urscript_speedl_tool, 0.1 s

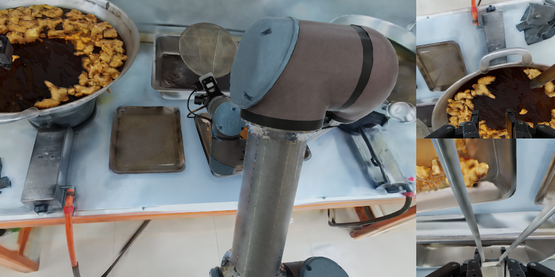R 124 677 653, -5 59 81, -100 -1 -6, 27. L -322 364 380, 1 87 49, -100 -1 3, 38. Camera 829, 14 81 57, 99 -17 0

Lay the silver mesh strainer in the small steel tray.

speedl(in_tool([0.017, 0.015, -0.024, -0.02, -0.02, 0.00]), a=5) # right
rq_move(254) # right
speedl(in_tool([-0.011, -0.048, 0.036, 0.05, -0.01, 0.07]), a=5) # left
rq_move(143) # left
